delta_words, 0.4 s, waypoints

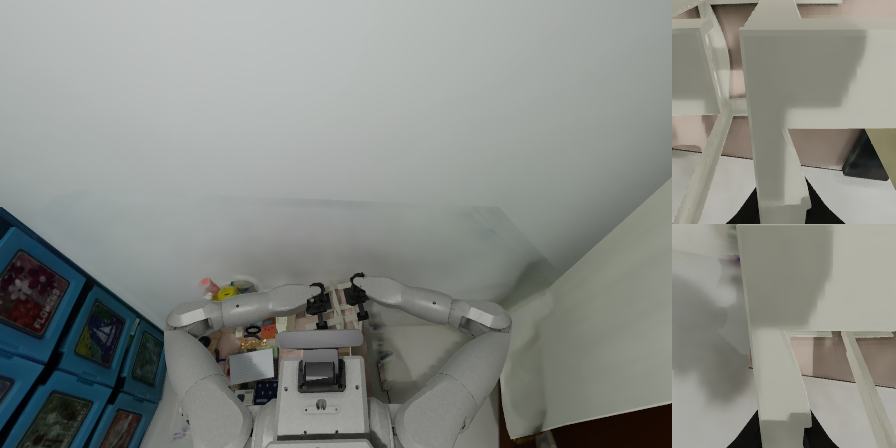R 56 1170 560, -3 99 17, -98 1 -20, 16. L -104 1174 523, -5 99 16, -98 -1 -22, 15. Camera 1386, -2 76 65, 100 3 0

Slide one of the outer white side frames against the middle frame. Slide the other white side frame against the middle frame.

R left 9 down 4 away 6 ccw 3 tipleft 1 close 16 L right 5 down 4 away 3 ccw 1 close 15
